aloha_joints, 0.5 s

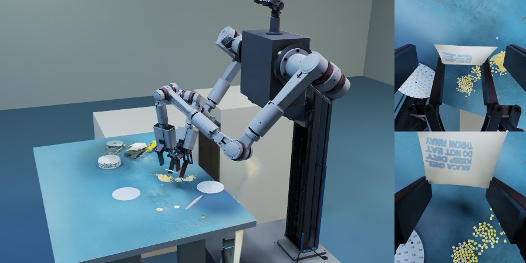R joints 129 -97 -129 -93 16 101 15, 433 21 69, 36 22 -90, 52 -85 0, 53. L joints -128 -101 141 -85 -36 115 -96, 465 45 108, -14 -9 -99, 53 -85 0, 78. Camera 945 1676 883, -32 -88 -34, -94 34 0
[-2.233, -1.764, 2.462, -1.485, -0.629, 2.008, -1.680, 1.00, 2.247, -1.690, -2.254, -1.621, 0.272, 1.770, 0.268, 0.67]

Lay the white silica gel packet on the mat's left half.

[-2.249, -1.734, 2.509, -1.479, -0.673, 1.969, -1.710, 1.00, 2.246, -1.689, -2.254, -1.623, 0.270, 1.777, 0.271, 0.58]
